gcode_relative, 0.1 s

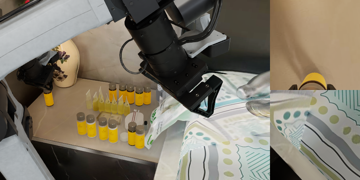R 276 -185 315, 51 2 -86, 3 -100 0, 98. L 147 377 75, 37 31 -88, 64 -77 0, 23. Camera -34 -539 615, 42 74 -53, 87 -49 0

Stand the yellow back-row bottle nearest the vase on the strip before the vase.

T2 G91 G1 X0.3 Y0.1 Z0.6 A0.1 B0.0 C-0.2 S15.0
